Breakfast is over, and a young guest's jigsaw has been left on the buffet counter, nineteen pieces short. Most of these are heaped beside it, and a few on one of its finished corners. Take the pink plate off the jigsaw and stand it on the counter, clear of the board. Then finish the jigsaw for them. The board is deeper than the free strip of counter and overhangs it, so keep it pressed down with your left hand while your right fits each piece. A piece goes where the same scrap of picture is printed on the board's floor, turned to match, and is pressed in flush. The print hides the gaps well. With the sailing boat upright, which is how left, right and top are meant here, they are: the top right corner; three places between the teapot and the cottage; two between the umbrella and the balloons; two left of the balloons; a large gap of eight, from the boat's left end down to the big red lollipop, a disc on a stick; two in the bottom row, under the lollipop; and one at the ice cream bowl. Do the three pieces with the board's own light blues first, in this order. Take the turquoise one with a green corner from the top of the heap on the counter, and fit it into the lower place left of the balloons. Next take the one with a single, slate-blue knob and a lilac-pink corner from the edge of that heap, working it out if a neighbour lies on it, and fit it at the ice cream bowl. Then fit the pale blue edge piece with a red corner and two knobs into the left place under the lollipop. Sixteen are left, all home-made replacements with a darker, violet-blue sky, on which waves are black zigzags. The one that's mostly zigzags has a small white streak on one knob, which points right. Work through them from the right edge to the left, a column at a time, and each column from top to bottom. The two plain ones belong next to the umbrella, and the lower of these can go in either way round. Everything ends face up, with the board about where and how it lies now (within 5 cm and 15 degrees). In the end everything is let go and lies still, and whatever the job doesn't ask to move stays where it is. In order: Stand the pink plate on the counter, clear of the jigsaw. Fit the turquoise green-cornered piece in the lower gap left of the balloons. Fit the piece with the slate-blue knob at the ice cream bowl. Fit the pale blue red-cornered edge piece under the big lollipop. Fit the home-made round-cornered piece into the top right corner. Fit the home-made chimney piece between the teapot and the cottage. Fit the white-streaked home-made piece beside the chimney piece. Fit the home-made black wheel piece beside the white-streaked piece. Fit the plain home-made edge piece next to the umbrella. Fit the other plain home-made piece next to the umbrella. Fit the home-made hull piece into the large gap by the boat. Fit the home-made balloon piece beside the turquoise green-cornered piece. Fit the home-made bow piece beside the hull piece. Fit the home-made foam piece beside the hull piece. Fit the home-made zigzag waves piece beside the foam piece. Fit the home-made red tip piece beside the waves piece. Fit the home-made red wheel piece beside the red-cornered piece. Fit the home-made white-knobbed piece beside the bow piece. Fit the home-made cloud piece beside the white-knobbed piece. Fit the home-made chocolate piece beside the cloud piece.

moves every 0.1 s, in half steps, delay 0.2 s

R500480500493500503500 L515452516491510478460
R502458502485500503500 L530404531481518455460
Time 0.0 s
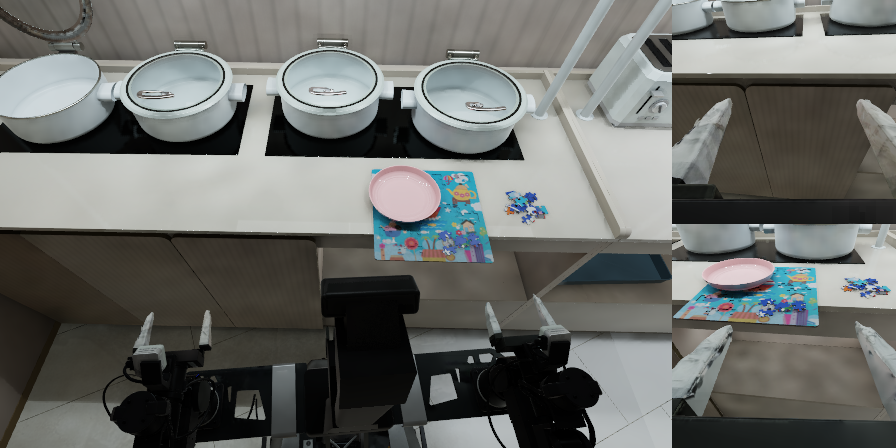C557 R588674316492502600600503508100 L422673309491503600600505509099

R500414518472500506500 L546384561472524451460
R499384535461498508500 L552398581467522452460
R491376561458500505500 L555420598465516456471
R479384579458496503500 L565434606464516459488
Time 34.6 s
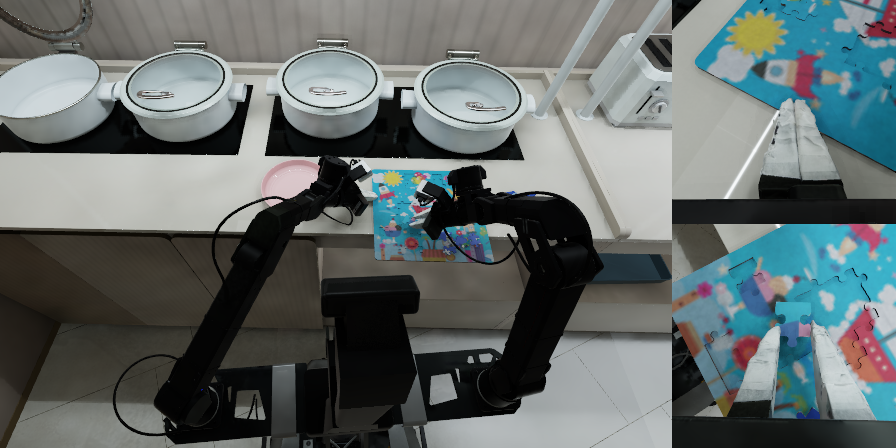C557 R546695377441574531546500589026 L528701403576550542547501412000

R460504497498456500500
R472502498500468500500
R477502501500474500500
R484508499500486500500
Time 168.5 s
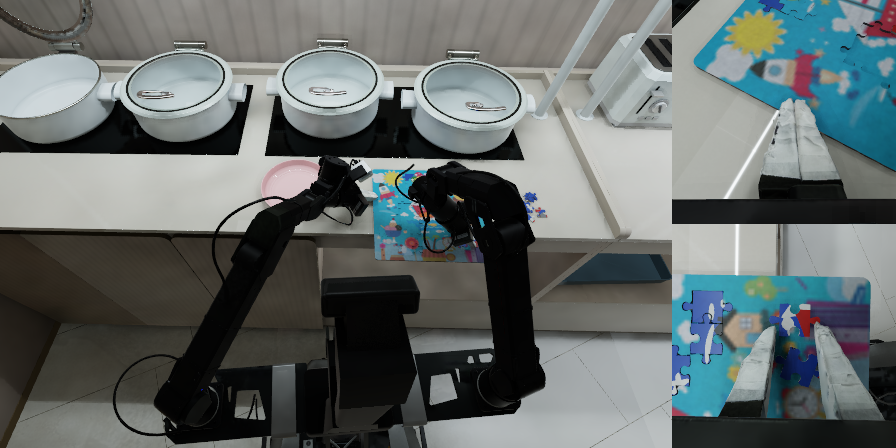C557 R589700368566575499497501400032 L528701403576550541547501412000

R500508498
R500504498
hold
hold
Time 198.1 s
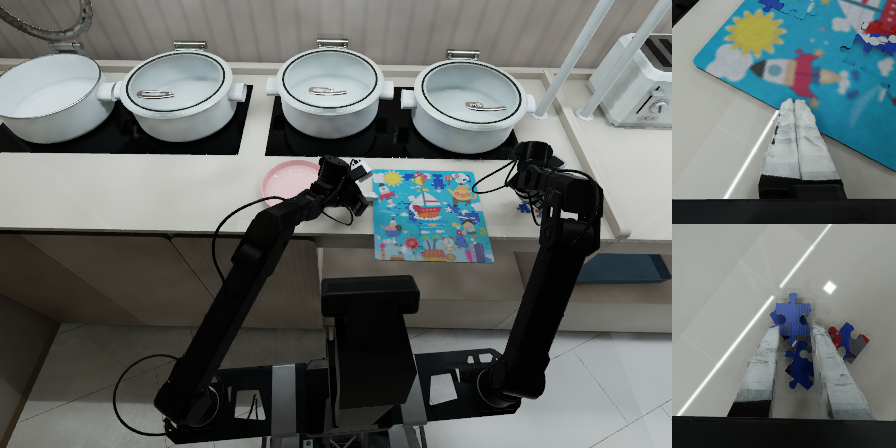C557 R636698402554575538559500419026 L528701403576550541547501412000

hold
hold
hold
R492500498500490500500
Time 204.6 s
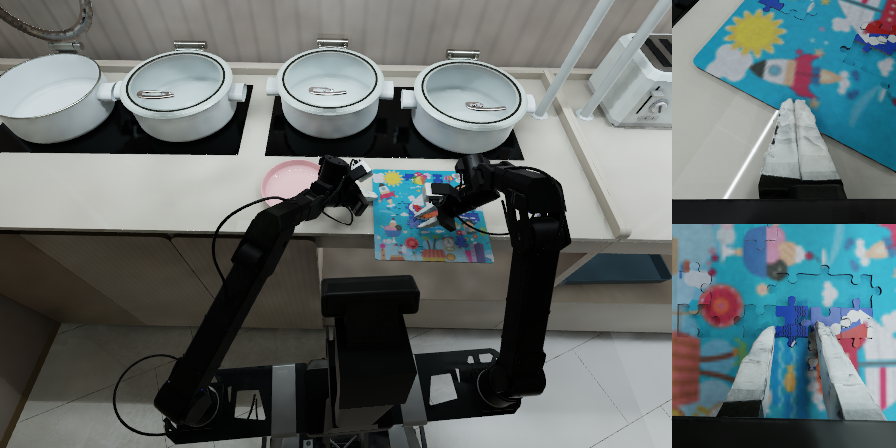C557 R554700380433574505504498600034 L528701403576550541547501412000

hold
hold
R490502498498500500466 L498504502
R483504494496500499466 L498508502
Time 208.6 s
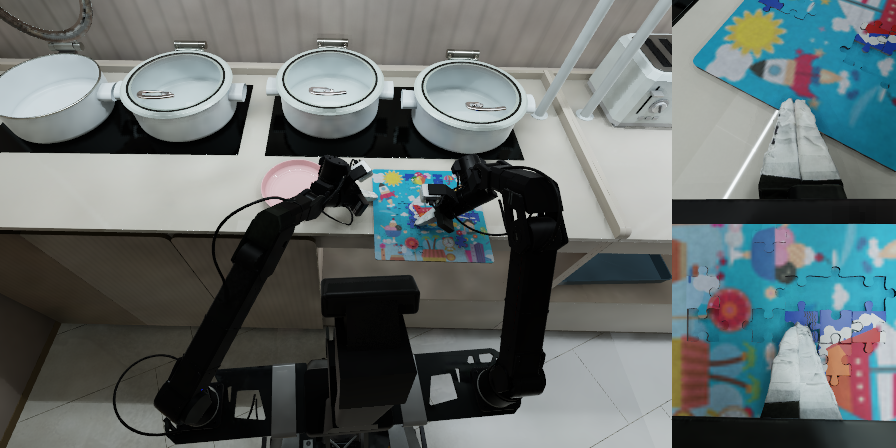C557 R553700378434575501504502600005 L528701403576550541547501412000

R597448457505530503505
R602466454505530505500
R588482460505526503500
R562498470503522503500
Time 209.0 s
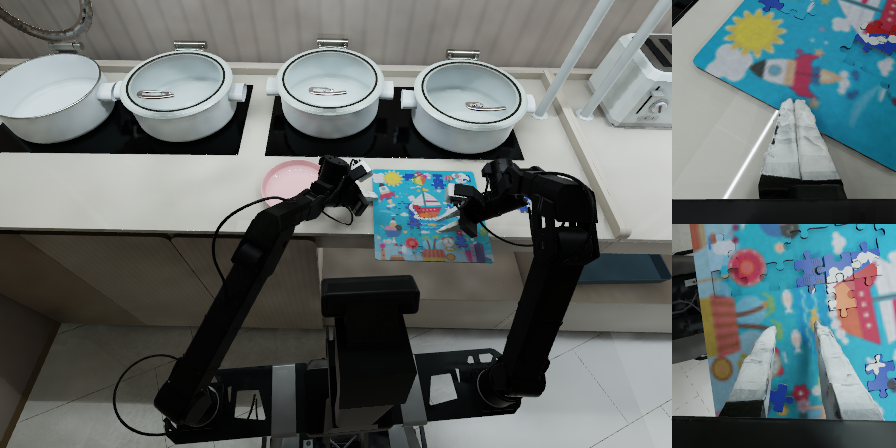C557 R568694373436576513521501598032 L528701403576550541547501412000

R543504479503518503500
R523504489505510503500
R510506494505502503500
R502502498505500503500
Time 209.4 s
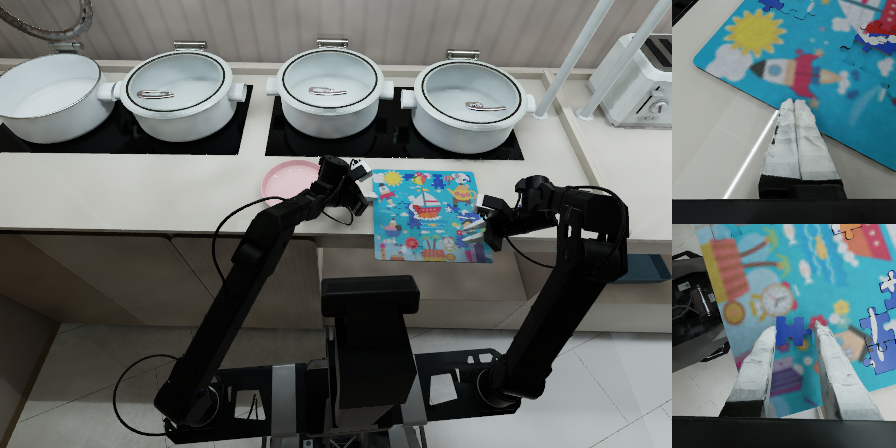C557 R581696367438576521535502594032 L528701403576550541547501412000

R500500502
R497496503
R495492505
R495490505
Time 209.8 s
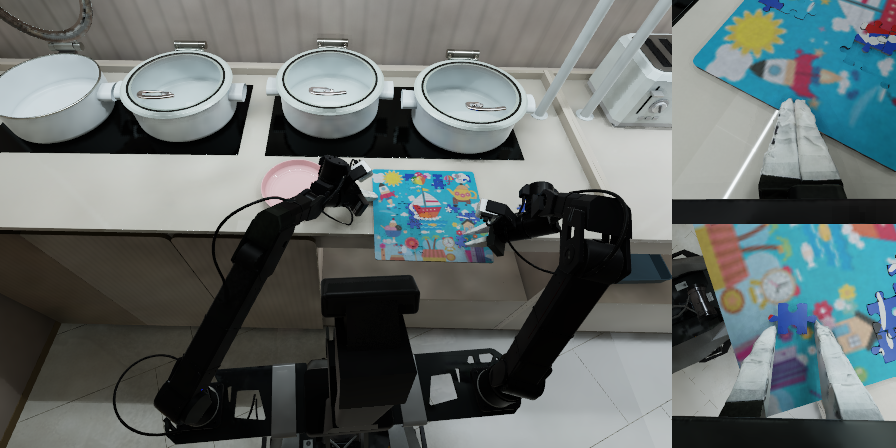C557 R582698366439576523536501593032 L528701403576550541547501412000

R495490505
R495490505
R495490505
R497492503
R497494503
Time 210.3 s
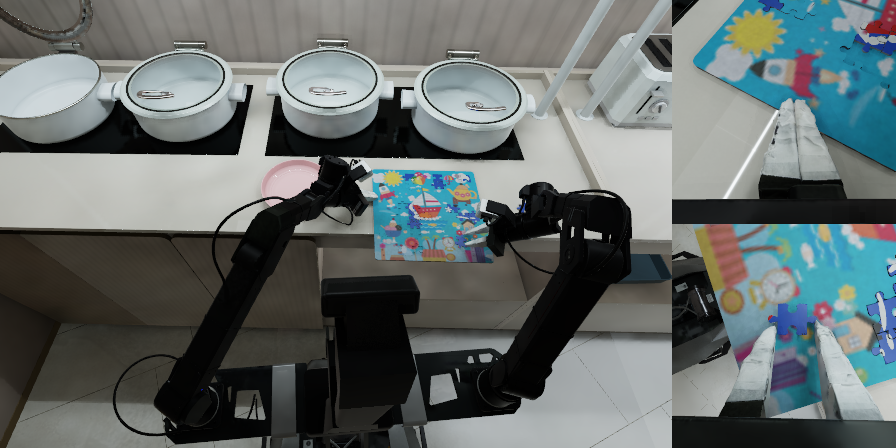C557 R582698366438575523536501593032 L528701403576550541547501412000

R498496502
R498496502
hold
hold
hold
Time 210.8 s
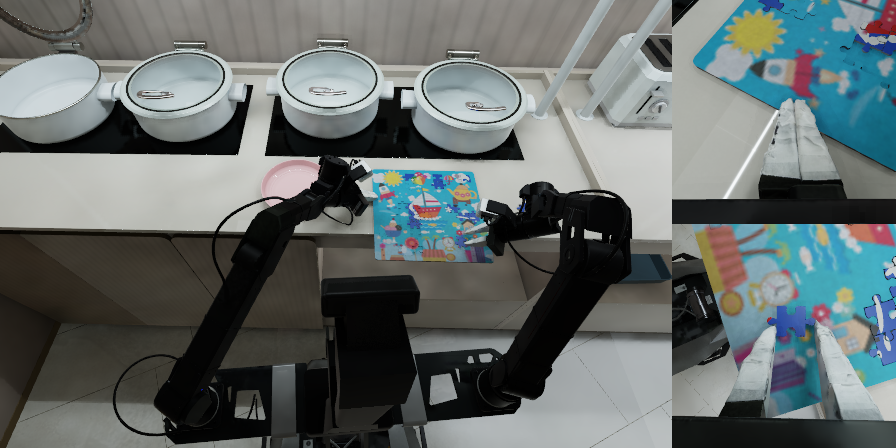C557 R582697366437574524536500593032 L528701403576550541547501412000

hold
R500506498
R500512498
R499516496
R499516496
R499516496
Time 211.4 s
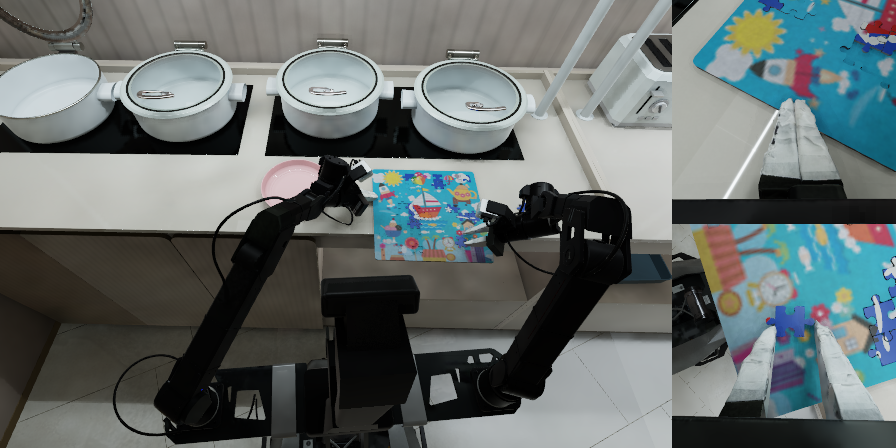C557 R582698366438574524536499593032 L528701403576550541547501412000

R498518498
R498514498
R498510498
R500506498
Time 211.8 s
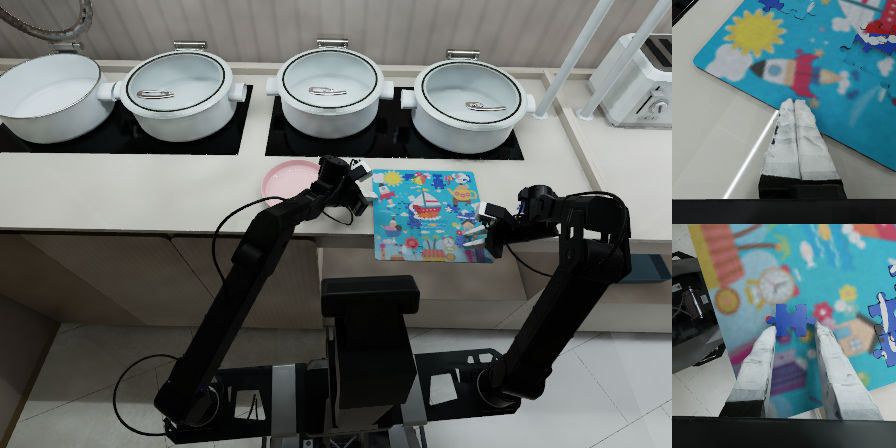C557 R582700366438574525536499593032 L528701403576550541547501412000

R500504498
R498504498
R498506498
R500504498
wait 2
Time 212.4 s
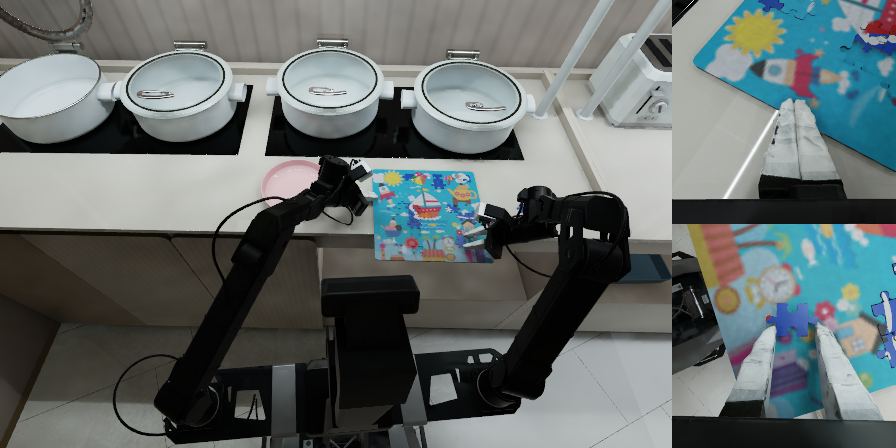C557 R582701366438574524536499593032 L528701403576550541547501412000

hold
R500502500
R500504500
R500506500
R500504500
R500502500500498500487
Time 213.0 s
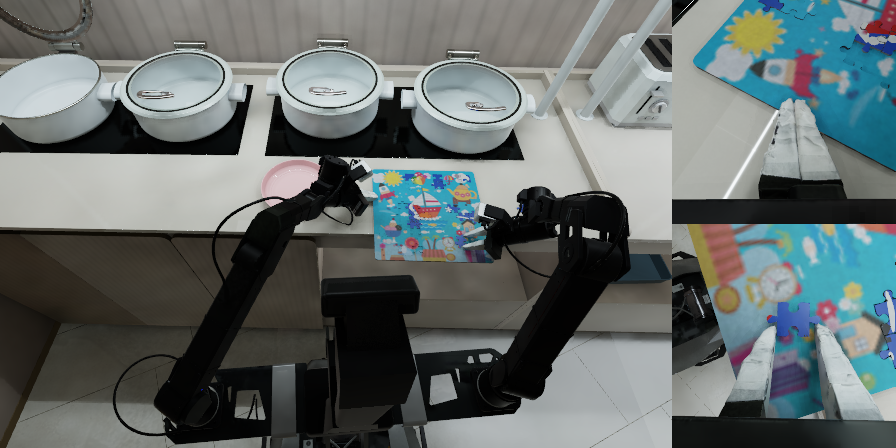C557 R582701366438574524536500593032 L528701403576550541547501412000

R500502500500498500487
R502502500500500500492
R502502498500500498495
R500502500500500498495
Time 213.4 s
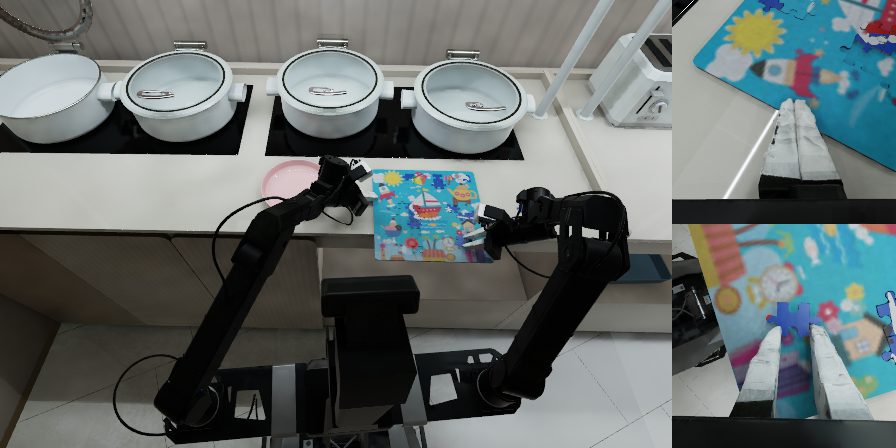C557 R582701366437574524535500594024 L528701403576550541547501412000

R500502500500500500495
R502492500502500498505
R502484502505500497500
R502474500502500498500
R500464500498500502500
R499472504
R499484506
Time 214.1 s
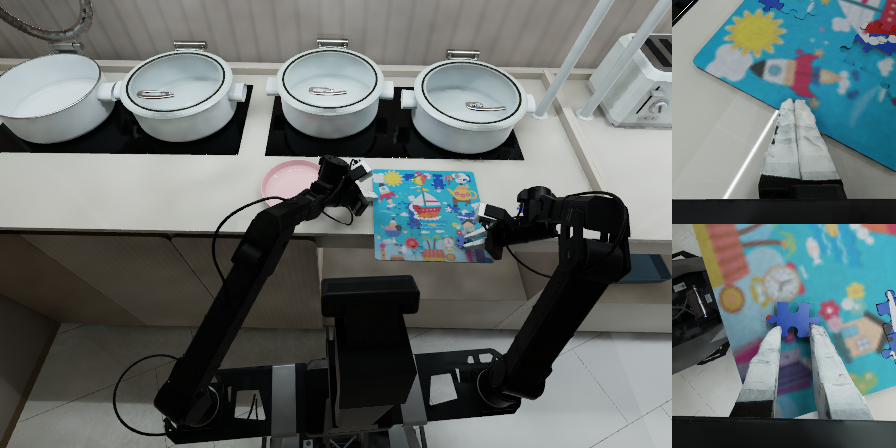C557 R582700365437575523535501594024 L528701403576550541547501412000

R498490502
R500492502
R500492502
R500492502
R500494502
hold
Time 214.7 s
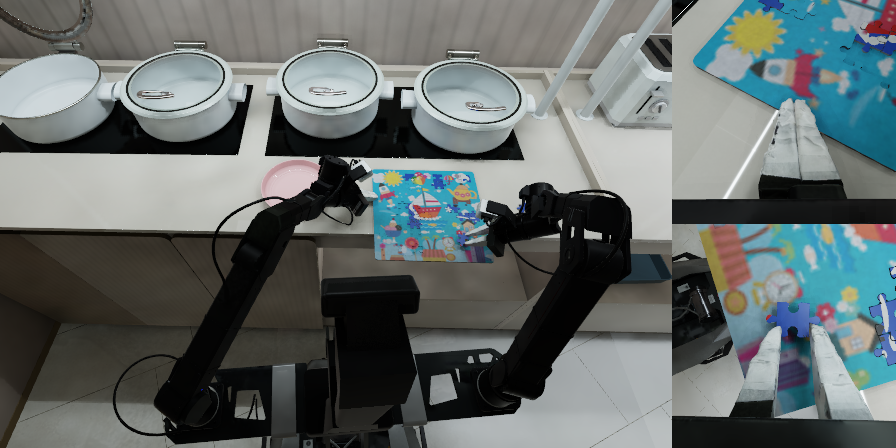C557 R582697365437575522535501594024 L528701403576550541547501412000

hold
hold
R478494506502490500500
R459488512500482500500
R416488529500470500500
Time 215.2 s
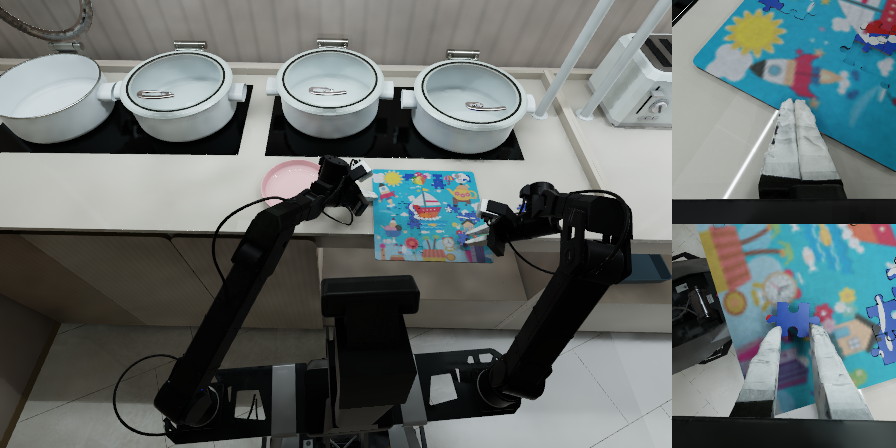C557 R582697366437575523534500594024 L528701403576550541547501412000

R387492541500462500500
R386508535500460500500
R400522526498464500500
R440528512496480499500
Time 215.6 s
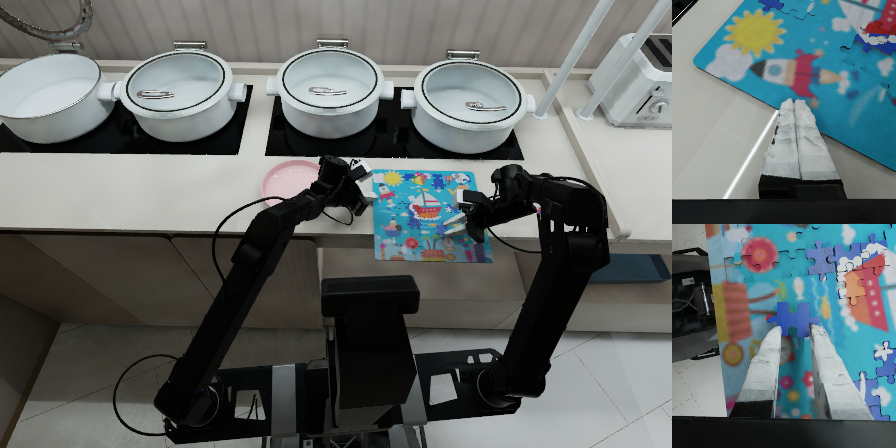C557 R565694371434574510514499599024 L528701403576550541547501412000

R472528504498492500500
R492522500
R495518497
R497514495
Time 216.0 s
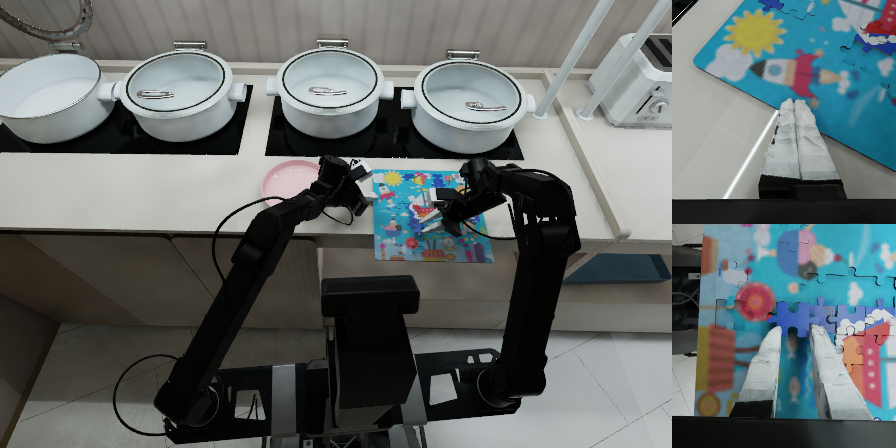C557 R555697374433574502501498600024 L528701403576550541547501412000

R497510495
R498508498
R498508498
R498508498
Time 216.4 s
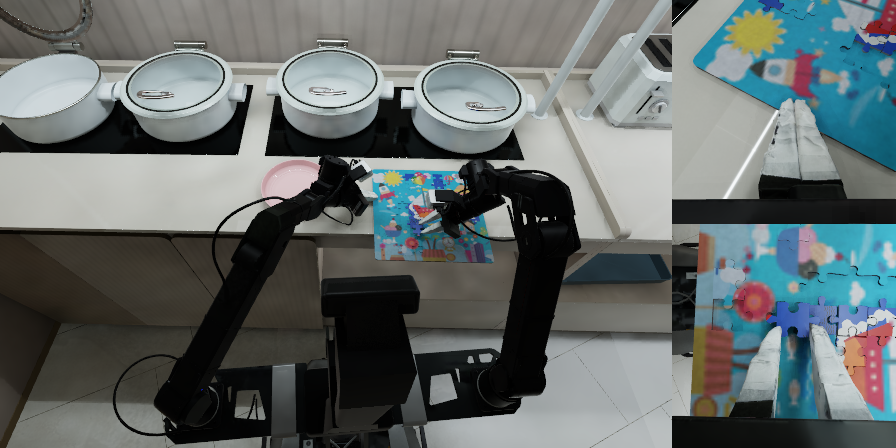C557 R554698374433574502501498600024 L528701403576550541547501412000

R498508498
R500506498
hold
hold
hold
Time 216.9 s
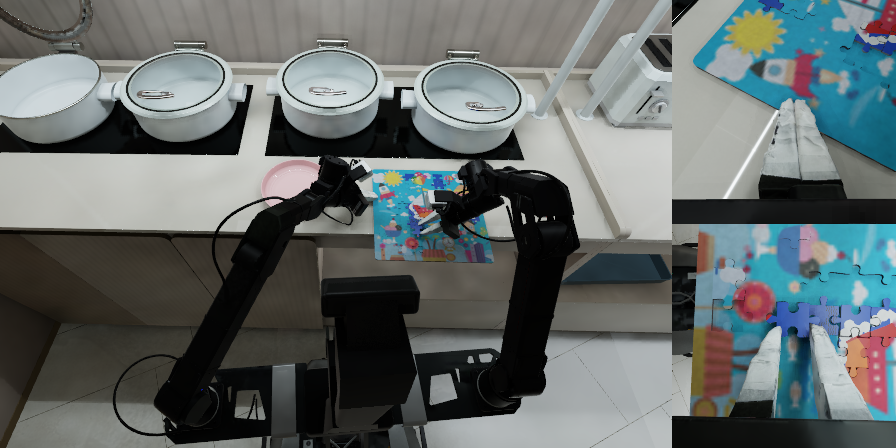C557 R554699373433574502501499600024 L528701403576550541547501412000

hold
R498508498 L500506502
R495512497 L500510502
R495510497 L500510502
R496506499 L500510502
R500506500 L498510502
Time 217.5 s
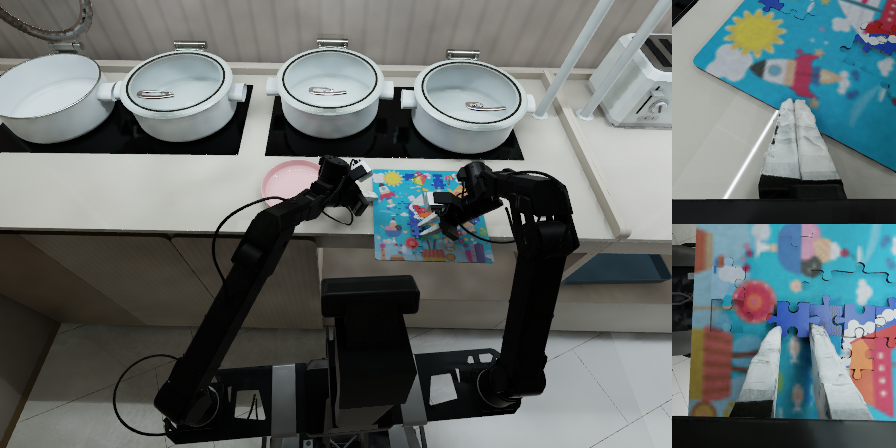C557 R554700373433574502502499600024 L528701403576550541547501412000

R500504500500500500514 L498510502
R500502500500500500509 L498510502
L498510502
L498510502
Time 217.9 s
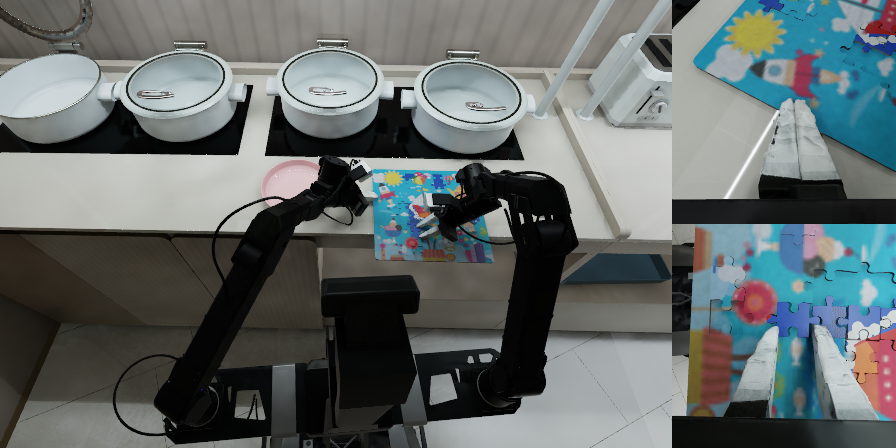C557 R554701373433574501501500600031 L528701403577549541547501412000

L498510502
L498510502
R500494500 L498508502
R500488502504500501500 L498504502
R500484502 L498502502
R500482502506500501500
R500486502
R500492502
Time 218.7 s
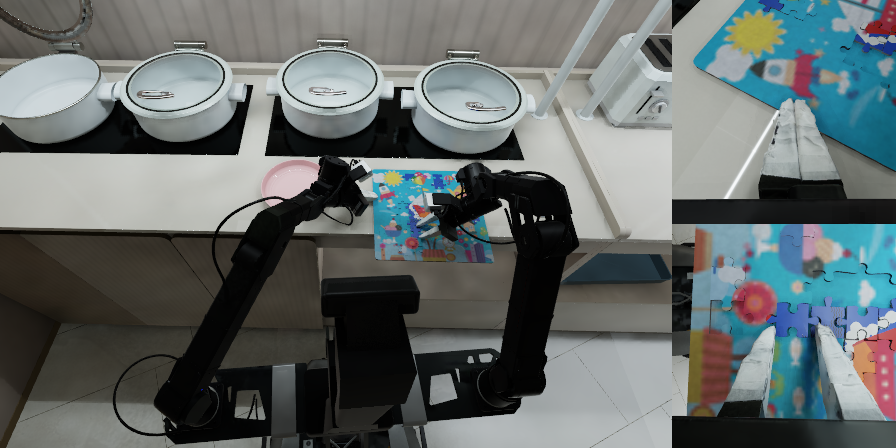C557 R554701373433574502501499600033 L528701403577549541547501412000

R500496500
R500496500
R500496500
R500494500
R500496500
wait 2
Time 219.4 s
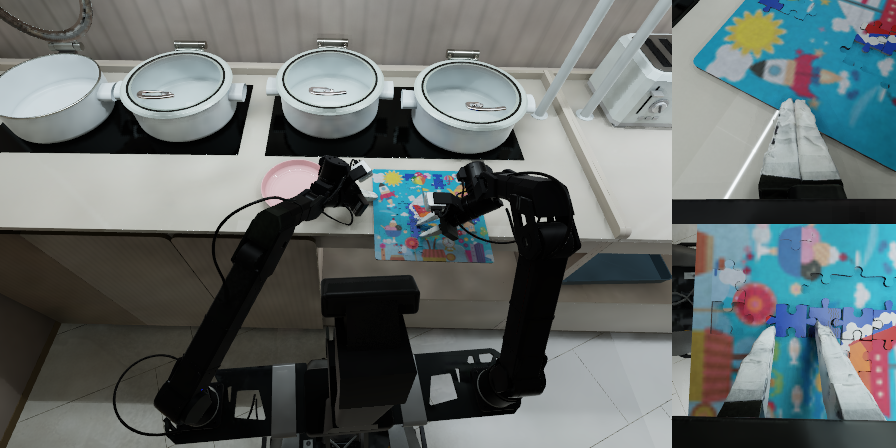C557 R554699373433574503501497600033 L528701403577550541547501412000

hold
R495502495498500500467 L498506502
R490504490496500499467 L498508502
R486504487494500499481 L498510502
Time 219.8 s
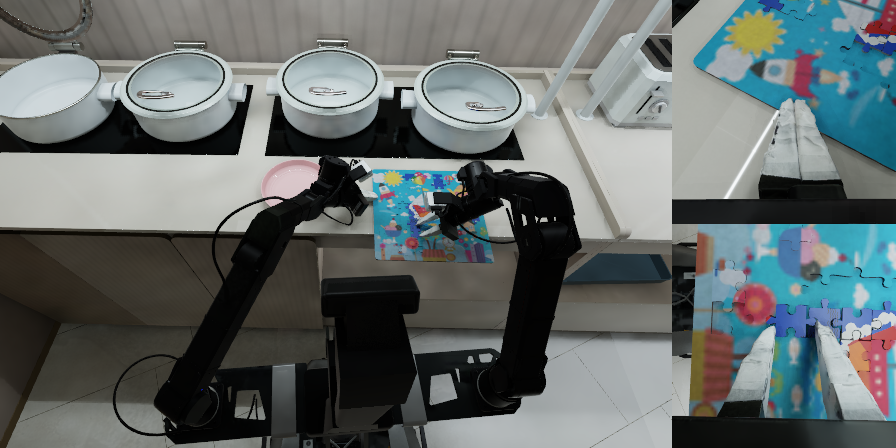C557 R554699373433574503502497600026 L528701403577550541547501412000

R490502490 L498510502
R494506499 L498510502
R497510503 L498510502
R499512504 L498506502
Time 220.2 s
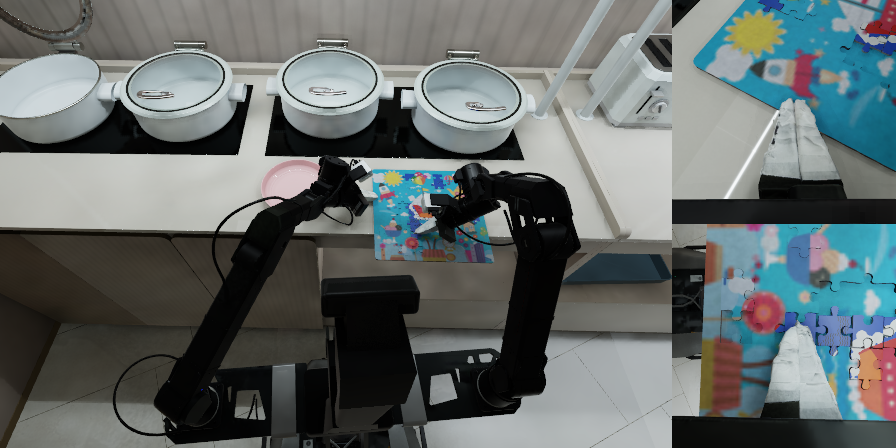C557 R552700371433574502502500600000 L528701403577549541547501412000

R500514502 L498502502
R500512502
R500508500
R500506500
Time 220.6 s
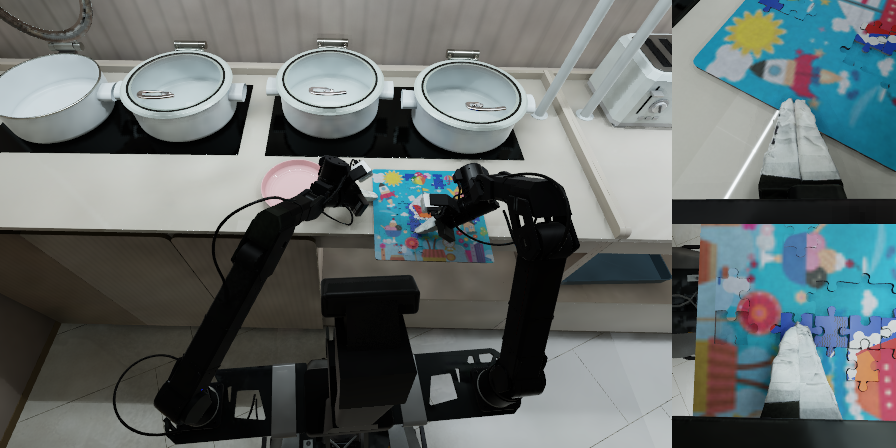C557 R552701372433574502502499600000 L528701403577549541547501412000

R500504500
R500504500
R500504500
R500504500
R500504500
R500504500
R500504500
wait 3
R500504502 L498506502
R499504506 L498510502
R499504504 L498506502
L498500502
hold
